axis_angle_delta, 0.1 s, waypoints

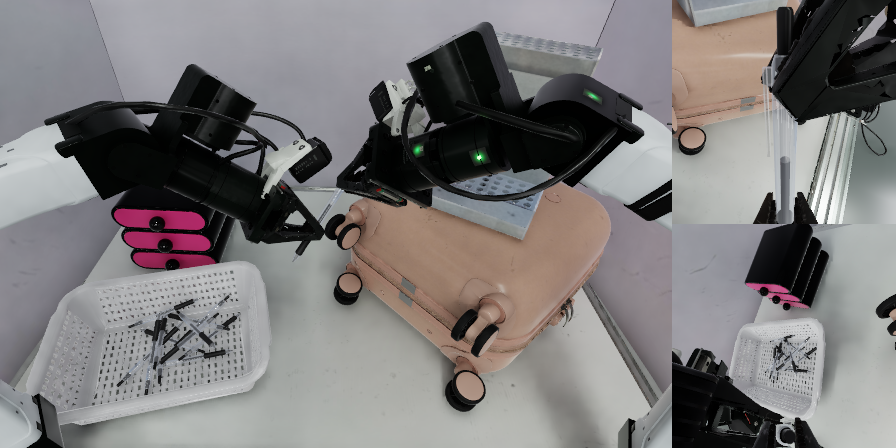R 231 -2 402, 43 70 -57, 34 -71 -61, 10. L 204 42 346, 14 -78 -61, -89 -37 27, 8. Camera -176 8 685, 76 1 -65, 3 -100 2

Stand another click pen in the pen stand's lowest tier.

right rotation: 0.45 0.70 -0.56 0.2; gripper: 0.0
left position: -0.1 0.2 0.2; rotation: -0.67 0.53 0.52 0.1; gripper: 2.3
